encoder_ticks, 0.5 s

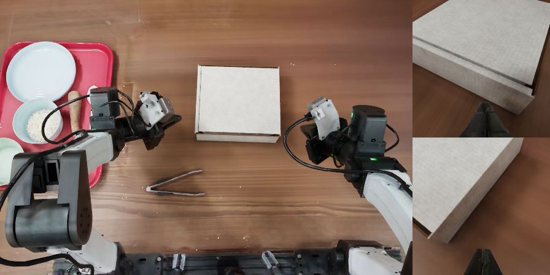R joints -2 75 28 -4 -25 -24, 307 -192 82, 58 40 -71, 53 -85 -5, 0. L joints -1 104 40 7 56 47, 343 116 74, 33 -83 -46, -91 -40 6, 0. Camera 45 44 905, 29 0 -96, -2 -100 -1
2029,2904,2363,2005,1760,1769,0,2038,3228,2509,2131,2682,2584,0

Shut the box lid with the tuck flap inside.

2066,2737,2548,1617,1962,1952,32,2094,2979,2475,1908,2517,2461,13
